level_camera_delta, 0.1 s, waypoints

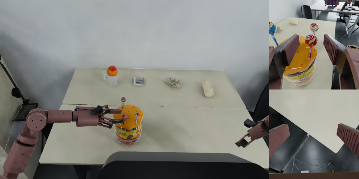R 497 720 461, -1 96 28, 78 -17 60, 81. L -48 661 529, 89 34 29, 30 1 -95, 46. Camera 935, 2 68 73, 100 -2 0

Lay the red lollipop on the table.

R500500500500500500500 L512512502504499486501
